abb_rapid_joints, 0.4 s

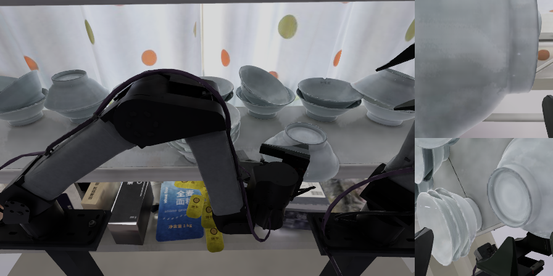R joints -58 69 62 -74 -53 -5, 203 -385 222, 73 33 -60, -41 -49 -77, 87. L joints -87 146 69 74 -65 -89, 166 -213 43, 93 -37 -2, 0 -5 100, 84. Camera -241 -10 408, 81 3 -59, 3 -100 -1
T_ROB_R: MoveAbsJ [-58.3,69.3,62.4,-74.0,-52.7,-4.6], vmax, fine, tool0;
T_ROB_R: g_MoveTo 87.0;
T_ROB_L: MoveAbsJ [-87.2,145.7,69.3,74.0,-65.2,-89.2], vmax, fine, tool0;
T_ROB_L: g_MoveTo 84.0;

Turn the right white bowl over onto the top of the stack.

T_ROB_R: MoveAbsJ [-59.5,73.2,64.2,-82.1,-61.3,-9.9], vmax, fine, tool0;
T_ROB_L: MoveAbsJ [-86.0,142.1,76.2,71.5,-69.3,-83.6], vmax, fine, tool0;
T_ROB_L: g_MoveTo 25.1;
